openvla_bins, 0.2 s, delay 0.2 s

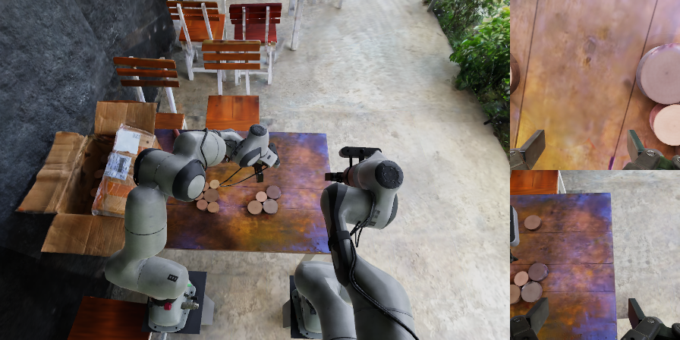R 317 30 1019, 1 5 100, 100 4 -1, 88. L 10 20 1408, -1 52 86, 21 84 -50, 88. Camera 1277, 1 -50 -86

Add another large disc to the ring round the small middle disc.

128 128 128 128 128 128 255 129 117 136 129 132 134 255
